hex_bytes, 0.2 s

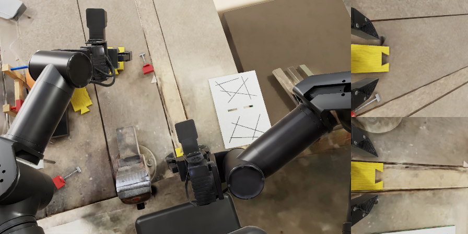R 31 878 114, -10 93 35, 96 0 26, 74. L -200 866 431, 0 86 50, 100 0 0, 77. Camera 890, 0 97 25, 100 0 0

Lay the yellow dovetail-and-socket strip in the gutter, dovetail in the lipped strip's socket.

8008008008008008004847E17FF83580080080049B
